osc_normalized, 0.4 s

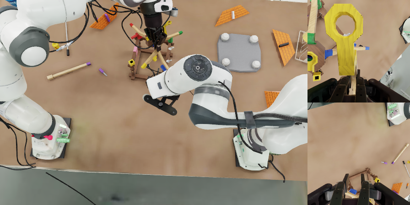R 91 -12 383, 19 28 -94, 31 89 33, 29. L 343 -5 314, -41 -19 -89, -61 -67 42, 12. Camera -262 -6 1205, 35 0 -94, 5 -100 2

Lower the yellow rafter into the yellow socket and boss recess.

[0.000, 0.000, 0.000, 0.000, 0.000, 0.000, 0.33, 0.141, 0.474, -0.278, 0.317, -0.395, -0.182, 1.00]
